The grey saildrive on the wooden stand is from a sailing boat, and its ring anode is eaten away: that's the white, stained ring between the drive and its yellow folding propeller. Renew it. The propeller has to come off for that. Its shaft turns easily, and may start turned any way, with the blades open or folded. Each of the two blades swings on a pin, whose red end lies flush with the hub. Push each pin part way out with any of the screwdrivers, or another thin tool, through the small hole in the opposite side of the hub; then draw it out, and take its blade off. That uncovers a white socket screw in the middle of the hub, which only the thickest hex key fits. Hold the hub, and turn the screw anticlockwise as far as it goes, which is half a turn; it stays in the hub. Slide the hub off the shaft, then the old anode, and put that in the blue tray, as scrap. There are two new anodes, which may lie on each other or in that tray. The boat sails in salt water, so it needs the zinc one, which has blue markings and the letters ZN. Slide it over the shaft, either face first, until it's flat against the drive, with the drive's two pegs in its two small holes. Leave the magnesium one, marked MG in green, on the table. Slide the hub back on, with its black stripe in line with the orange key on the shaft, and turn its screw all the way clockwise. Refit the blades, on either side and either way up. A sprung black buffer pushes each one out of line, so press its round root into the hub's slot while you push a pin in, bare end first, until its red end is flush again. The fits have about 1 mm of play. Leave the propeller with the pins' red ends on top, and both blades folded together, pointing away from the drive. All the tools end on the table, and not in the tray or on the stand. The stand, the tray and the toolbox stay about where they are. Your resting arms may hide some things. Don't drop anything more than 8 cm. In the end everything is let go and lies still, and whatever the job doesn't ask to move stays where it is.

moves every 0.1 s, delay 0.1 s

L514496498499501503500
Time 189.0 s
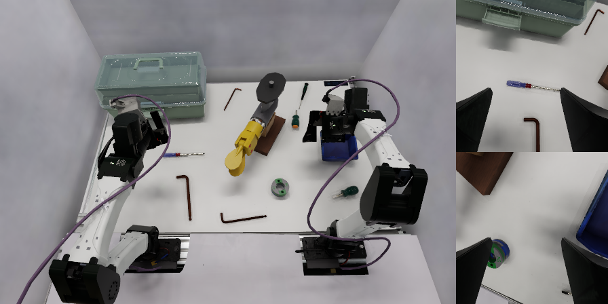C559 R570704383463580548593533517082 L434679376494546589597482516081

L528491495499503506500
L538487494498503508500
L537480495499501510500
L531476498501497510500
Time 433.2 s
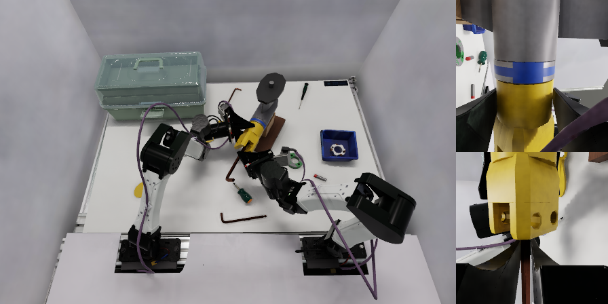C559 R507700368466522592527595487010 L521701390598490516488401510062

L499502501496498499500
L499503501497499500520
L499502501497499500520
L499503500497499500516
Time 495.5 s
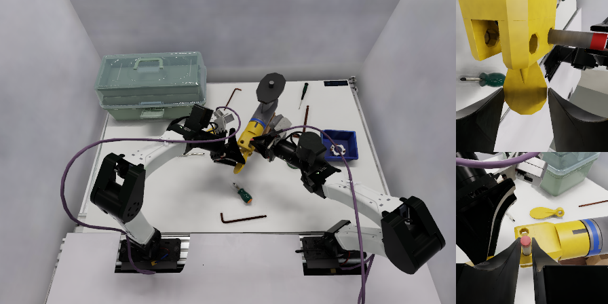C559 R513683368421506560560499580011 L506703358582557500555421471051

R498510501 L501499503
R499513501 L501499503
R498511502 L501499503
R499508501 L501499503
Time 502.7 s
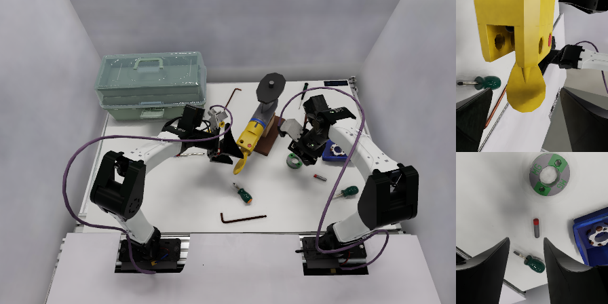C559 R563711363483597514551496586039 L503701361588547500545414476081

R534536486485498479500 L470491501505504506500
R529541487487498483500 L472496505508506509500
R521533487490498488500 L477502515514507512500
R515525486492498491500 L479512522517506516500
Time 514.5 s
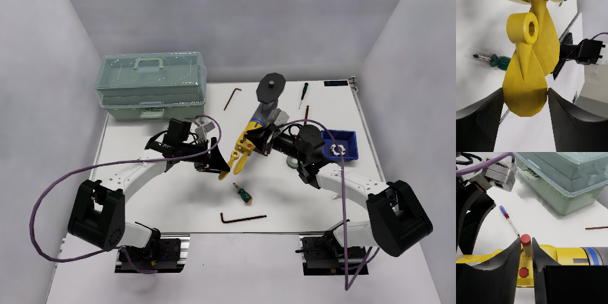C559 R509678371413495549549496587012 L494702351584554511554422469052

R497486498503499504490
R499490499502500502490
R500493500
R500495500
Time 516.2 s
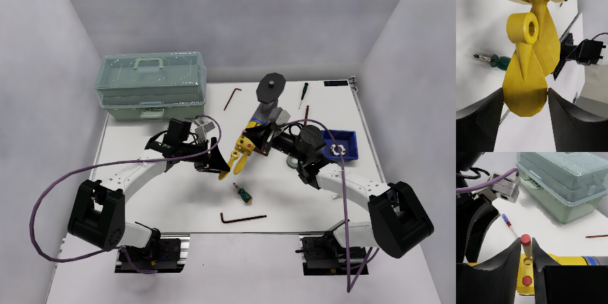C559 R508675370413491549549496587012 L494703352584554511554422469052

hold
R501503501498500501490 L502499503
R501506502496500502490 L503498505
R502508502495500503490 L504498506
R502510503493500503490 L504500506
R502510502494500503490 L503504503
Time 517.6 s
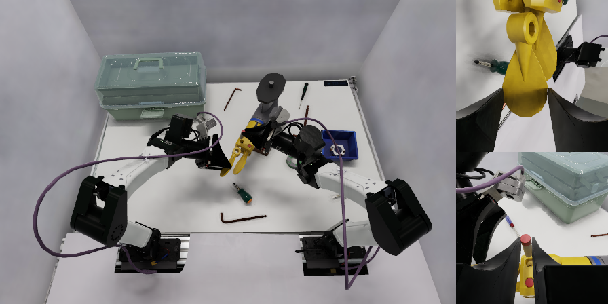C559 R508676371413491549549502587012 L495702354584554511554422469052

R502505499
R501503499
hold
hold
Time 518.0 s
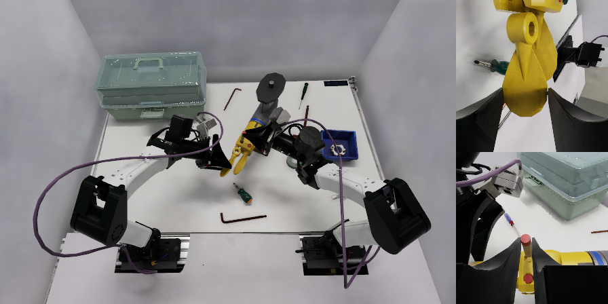C559 R508677371414492550549503587012 L495702354584554511554422469052

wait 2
L501500503
L503500506
L503500506
L503499506
L502498504
L501497504
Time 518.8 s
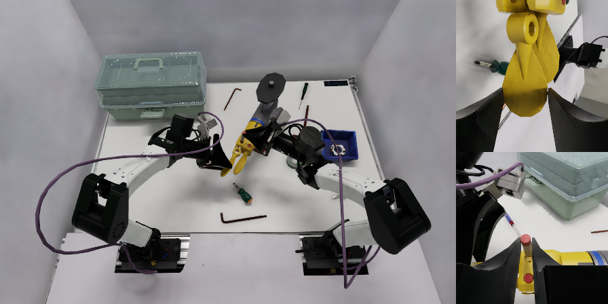C559 R508677371414492550549503587012 L495702354583554511555422470052

R499502499 L503497507502500499490
R499504498 L505496510
R499505498 L506496511
R499503499 L506497512
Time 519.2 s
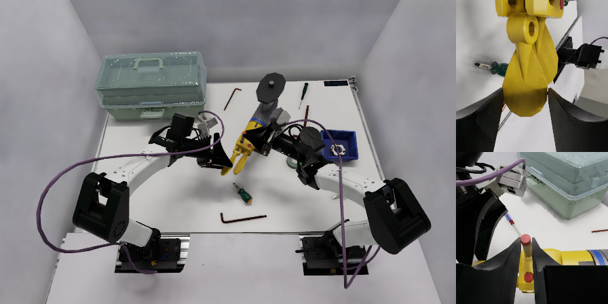C559 R509678371414492550550503587012 L496702356583554511555422470052

R498501499 L506498512
R498500500 L505498511
R498501500 L504499508
R498501500 L502500504
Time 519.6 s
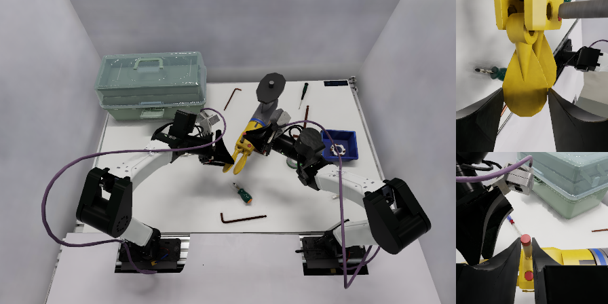C559 R509678371414492550549503587012 L497702358583554511555422470052

R498501500 L501500503
R498502500 L501500503
R498502500 L501500503
L501500503
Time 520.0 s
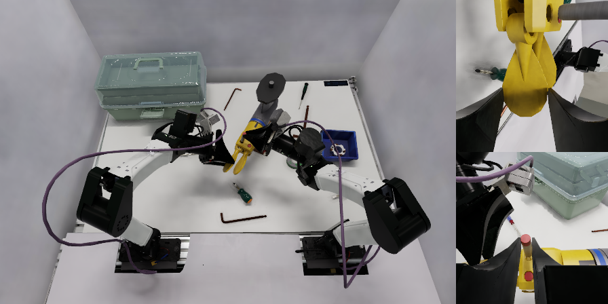C559 R508678371414492550549503587012 L497702358583554511555422470052

L501500503
L501500502
hold
hold
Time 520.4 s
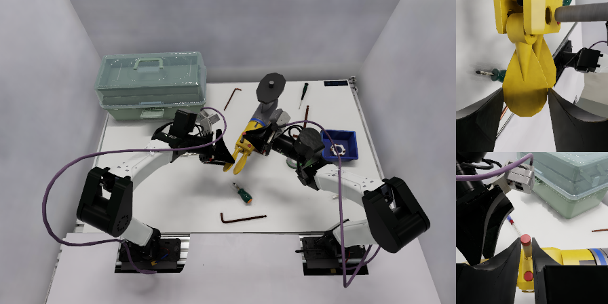C559 R508678371414492550549503587012 L498702359584554511554422469052

hold
hold
hold
hold
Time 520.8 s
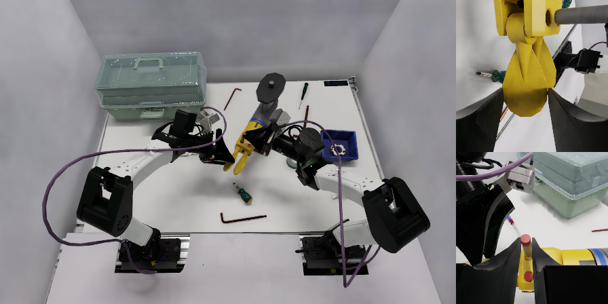C559 R508678371414492550549503587012 L498701359584554512554422469052

R501501500501499501490 L501501502
R501502500 L502500505500500501490
R502503501 L504500507
R502502500 L504499507
L503498506
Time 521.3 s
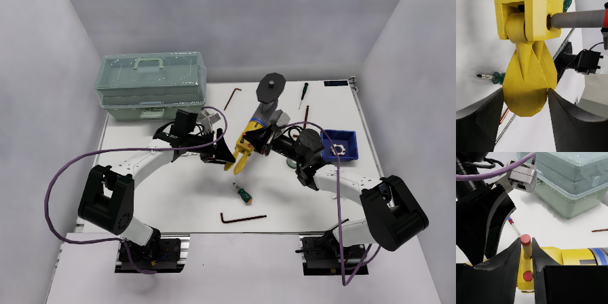C559 R508679371414491549549502587012 L499702360584553512554422468052

L501498506
L501498506
L501498505
L500498505
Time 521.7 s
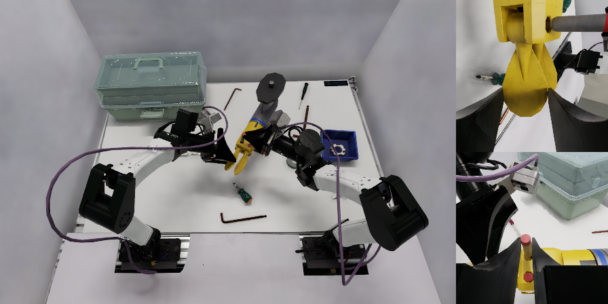C559 R508679371413490549549502587012 L499702360584553511554422468052

L500498505
L500498505
L500498504
L500499504
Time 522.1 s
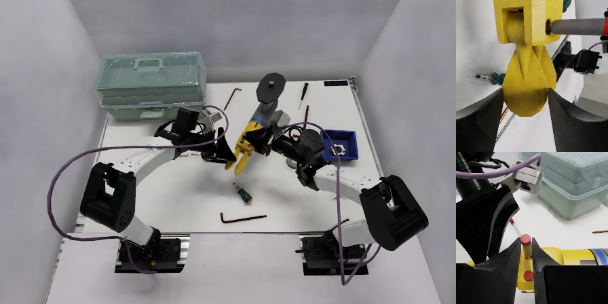C559 R509679371413490548548502587012 L499702360584554510554422469052

L500499503
L499499503
L500499503
L500499503
L500499502
L500499502
L500499502
L500499502
L500499502
L500499502
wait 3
R500501501500499499490
R500503501
R500503501
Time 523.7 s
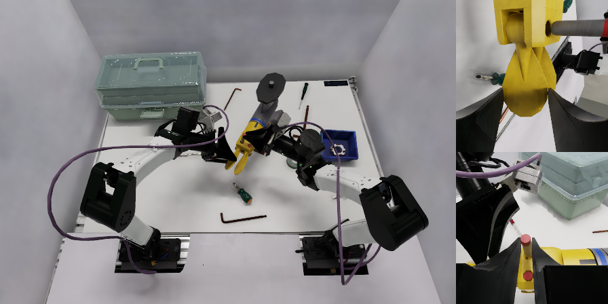C559 R509679371413490548548502587012 L499702361583554511555422469052

R499502501
hold
hold
R497502499500498499490
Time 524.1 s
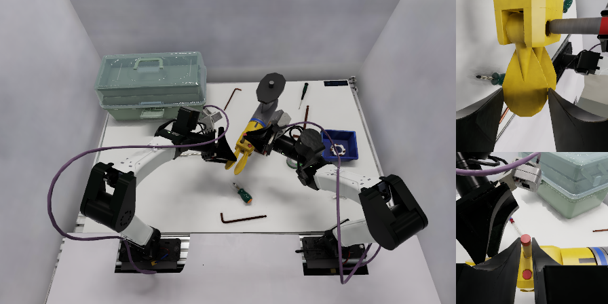C559 R509680371413491548548502588012 L499702361583554511555422469052

R496503499
R497502499
R497501499
R498501499
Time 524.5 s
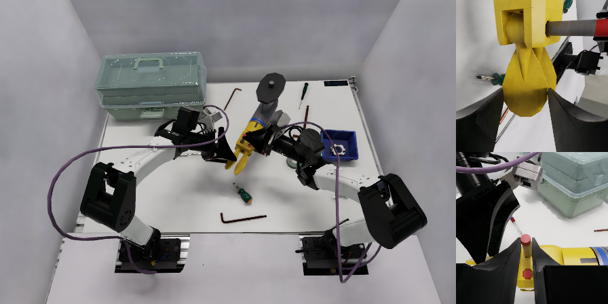C559 R509681371412491547547503588011 L499702361583554511555422469052

R498500499
R497503500
R497505500
R497505500
R498503499
R499502499
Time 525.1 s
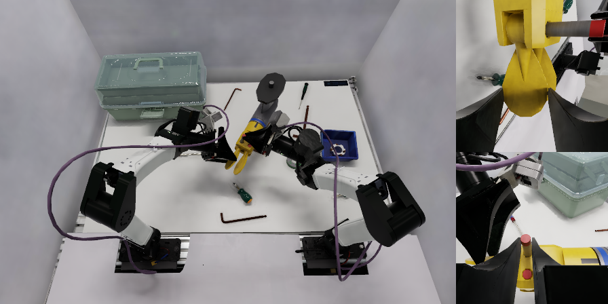C559 R508681371412491547547503588011 L499702361583554511555422469052

R499501499
R498501498
R497501498
R497506499
R497511500
R497515501
R497515501
R498510500
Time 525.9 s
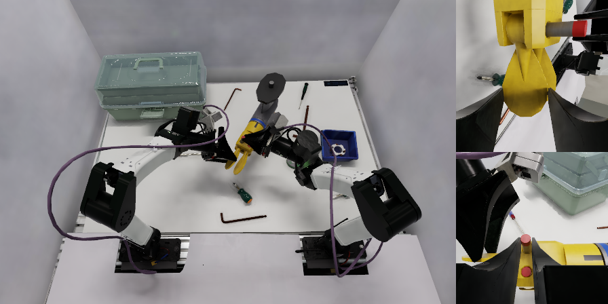C559 R508685372412492547547503588011 L499702361583554511555423469052

R498511500
R498514500
R497516500
R497518500498501498490
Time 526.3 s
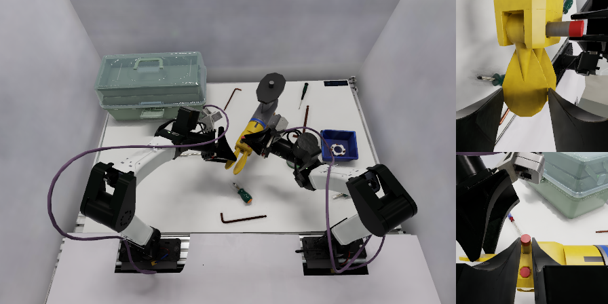C559 R508685372412488546546501589011 L499702361583554511555423469052

R499518501496501498490
R500518501495501497490
R500517501495501497490
R500518501494501496490
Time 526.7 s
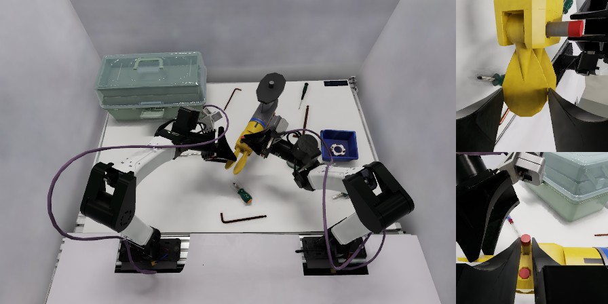C559 R508685372412486545546499589011 L499702361583554511555423469052

R500517501494501496490
R500518501494501496490
R500518501494501496490
R500517501494501496490
R500517501494501496490
R500517501494501496490
R500516501495501497490
R500515501495501497490
R501508500496502499516
R501502499497503500516
R501502500497503500514
R501492500501502502500
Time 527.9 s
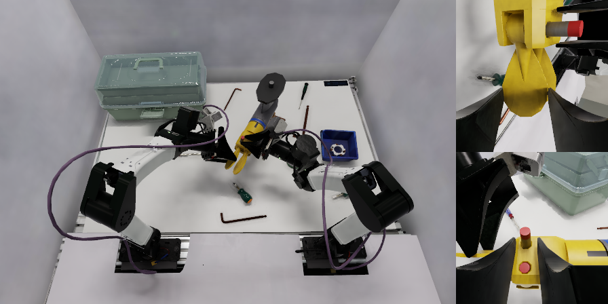C559 R508689372412491547547502588026 L499702361583554511555423469052

R501488500503501503500
R501488500503501503500
R503479500503501503500
R505471500503502503500
R505471500503502503500
R503472500504501503500
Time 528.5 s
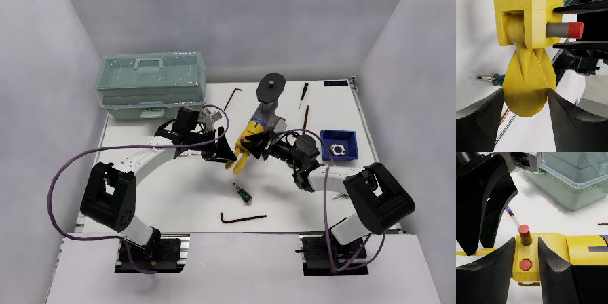C559 R508688371413493548548504588026 L499702361583554511555423469052

R501474501505501504500
R500475502506500504500
R499472502507500505500
R500471502507500505500
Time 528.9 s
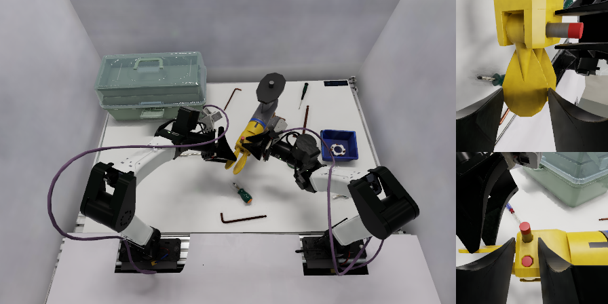C559 R508689371413495549548505587026 L499702361583554511555423469051

R499472502507500505500
R499475502506500505500
R499483501504500503500
R500492501502500502500
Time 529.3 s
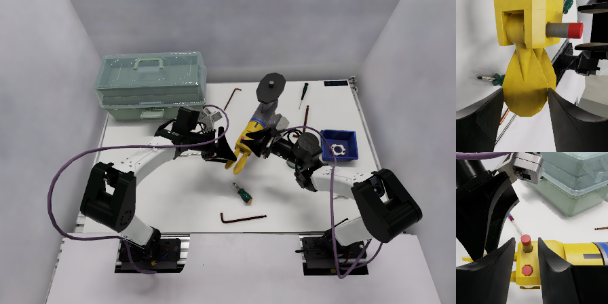C559 R508683371413490548548502588026 L499702361583554511555423469051

R500496500
R500497500
hold
hold
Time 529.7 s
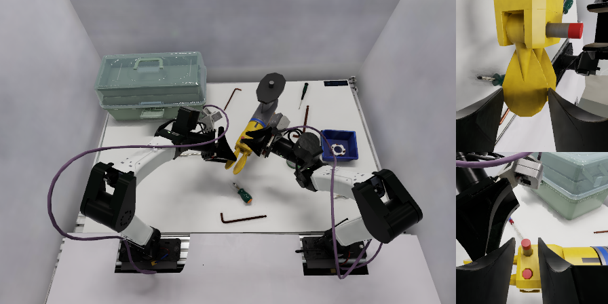C559 R508682371413488548548502588026 L499702361583554511555423469051

hold
hold
hold
R499500500500500500475
R498498499500500500475
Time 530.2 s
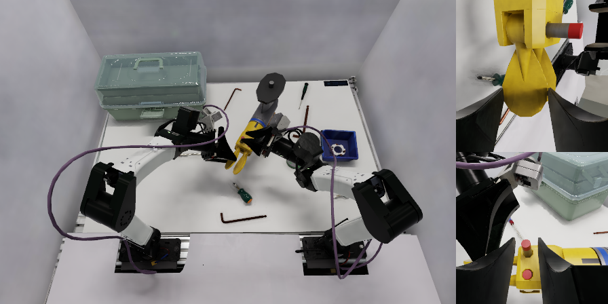C559 R508682371413488548548502588016 L499702361583554511555423469051

R498498499500500500485
R498499499
hold
hold
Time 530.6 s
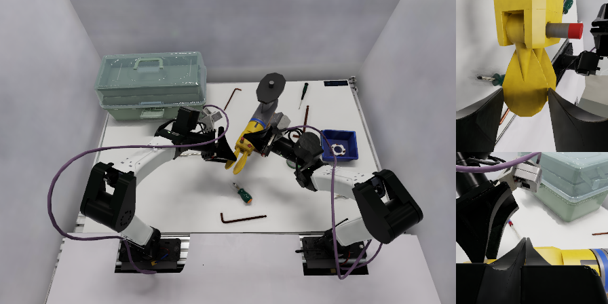C559 R508681371413487548549501587000 L499702361583554511555423469051

hold
R500502499
R500511497498500498500
R500521496496500498500
R499525496496500498500
R499530496496500498500
R499536496496500497500
R499538496496500497500
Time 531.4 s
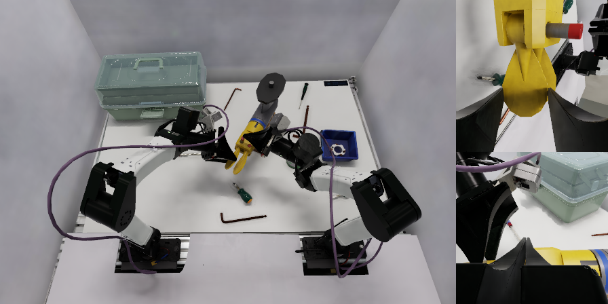C559 R508682372414486549549501587000 L499702361583554511555423469051

R499538495495499497500
R499543495494499496500
R499548495492499495500
R500553494490499494500
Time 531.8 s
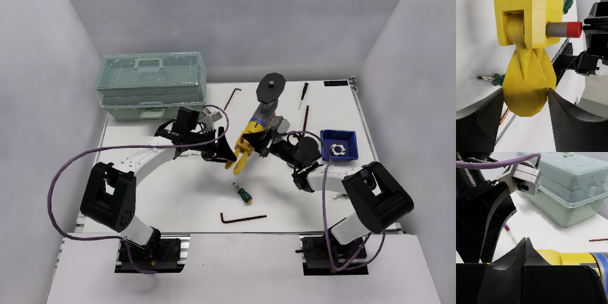C559 R507682372415479548550497587000 L499702361583554511555423469051

R499544497490499493500
R499536499489499493500
R499536499488499492500
R499537499488499492500
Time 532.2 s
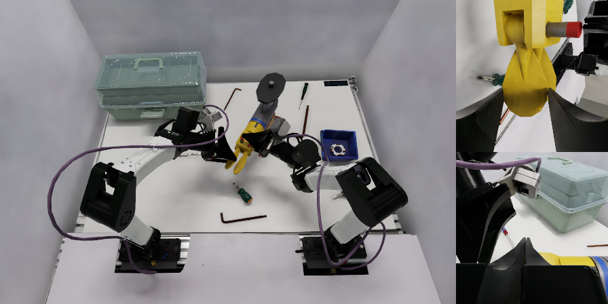C559 R507682372415476547550495587000 L499702361583554511555423469051

R499537499488499492500
R499537499488499492500
R501526499488499492500
R503514499488499492500
R504502497488499493500
R504493495490499494500
R504493497493499496500
